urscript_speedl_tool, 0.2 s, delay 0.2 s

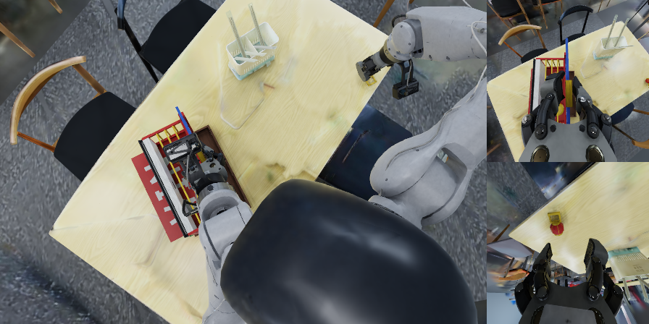R 377 1070 458, -12 99 4, -90 -9 -42, 65. L -104 841 171, -34 58 74, 89 -5 44, 14. Camera 1179, 0 99 16, 100 0 0

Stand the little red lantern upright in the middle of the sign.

speedl(in_tool([0.003, -0.034, 0.028, 0.10, -0.11, -0.09]), a=5) # right
rq_move(118) # right
speedl(in_tool([0.000, 0.000, 0.000, 0.00, 0.00, 0.00]), a=5) # left
rq_move(244) # left
